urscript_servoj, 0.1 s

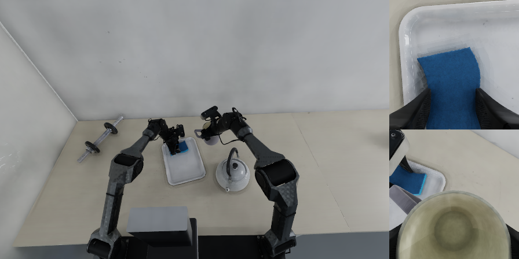R joints 19 111 -94 13 47 -21, 466 -102 182, 43 29 -86, 57 -82 0, 88. L joints -19 142 -120 -19 63 71, 483 77 26, 5 -33 -94, -99 -15 0, 50. Camera -83 -31 887, 62 1 -78, -2 -100 -3
servoj([0.3327, 1.9296, -1.6436, 0.2253, 0.8239, -0.3739]) # right
rq_move(30) # right
servoj([-0.3247, 2.4857, -2.0926, -0.3343, 1.1082, 1.2431]) # left
rq_move(128) # left

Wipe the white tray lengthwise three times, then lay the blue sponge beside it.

rq_move(138) # right
servoj([-0.3653, 2.3406, -1.8222, -0.3385, 0.9661, 1.2432]) # left
rq_move(133) # left
